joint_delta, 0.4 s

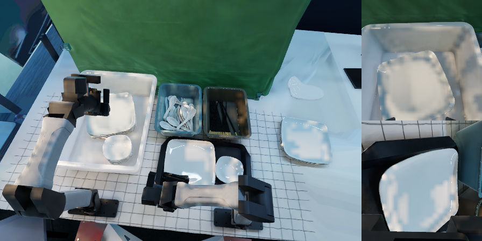R joints 87 94 62 -58 40 6, 120 -75 105, 65 -4 -76, 75 -15 64, 27. L joints -1 75 78 -47 0 1, 338 298 252, 72 0 -70, -2 -100 -1, 73. Camera -112 -47 966, 51 2 -86, 7 -100 3

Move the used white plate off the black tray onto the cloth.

R568482465479524517501
